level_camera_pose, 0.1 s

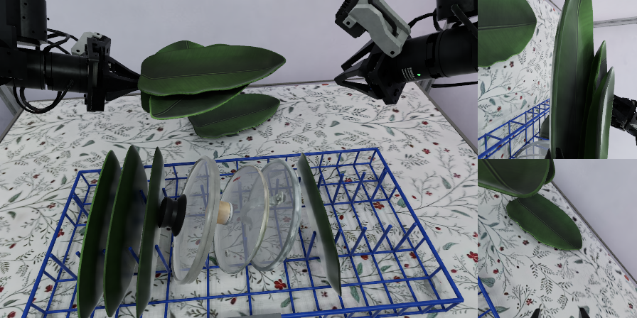R 167 265 437, -59 53 61, 51 -34 79, 27. L -178 280 454, 85 39 35, 40 -92 4, 2. Camera 486, -3 73 69, 100 3 0
R542566359441553561551466579027 L455570364585539535540408504002

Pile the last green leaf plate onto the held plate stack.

R540568364437551558531448579027 L455570364585539535540408504000
